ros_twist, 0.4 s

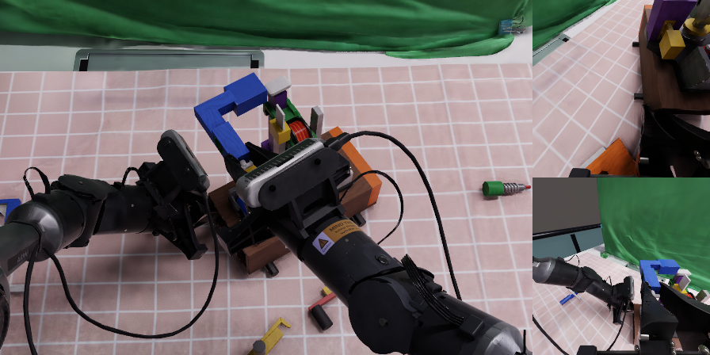R 357 47 264, 76 60 -25, 62 -79 -1, 20. L 420 103 35, 39 -60 -70, -84 -54 0, 7. Camera -1 14 861, 49 1 -87, 3 -100 0

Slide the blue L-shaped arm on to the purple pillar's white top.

right_twist: {linear: {x: 0.002, y: 0.000, z: 0.003}, angular: {x: 0.00, y: 0.00, z: 0.00}}
right_gripper: {position: 0.000}
left_twist: {linear: {x: 0.000, y: 0.000, z: 0.000}, angular: {x: 0.00, y: 0.00, z: 0.00}}
left_gripper: {position: 0.000}
